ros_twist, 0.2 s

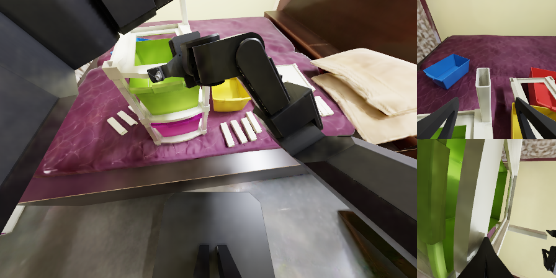R 582 109 408, 76 52 -38, 32 21 92, 0. L 858 110 548, 93 23 -30, 23 -97 -2, 69. Base. Camera 220 26 590, 50 0 -87, 0 -100 0

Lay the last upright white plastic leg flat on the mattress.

right_twist: {linear: {x: 0.000, y: -0.002, z: 0.000}, angular: {x: -0.03, y: 0.02, z: -0.02}}
right_gripper: {position: 0.000}
left_twist: {linear: {x: 0.089, y: 0.044, z: 0.015}, angular: {x: 0.03, y: -0.07, z: 0.02}}
left_gripper: {position: 0.070}
cmd_vel: {linear: {x: 0.000, y: 0.000}, angular: {z: 0.00}}
